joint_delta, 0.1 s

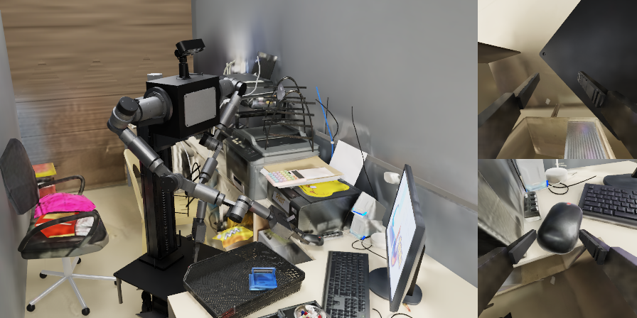R joints 140 -98 -116 -23 58 26 -51, 630 -24 46, 63 51 -58, 62 -78 -1, 61. L joints -78 -126 146 -26 35 38 55, 116 -114 -184, 3 -31 -95, -70 67 -24, 56. Camera 1286 -1482 964, -52 78 -34, 83 56 0

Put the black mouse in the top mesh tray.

R452542506328364588644459 L500500500500500500500499
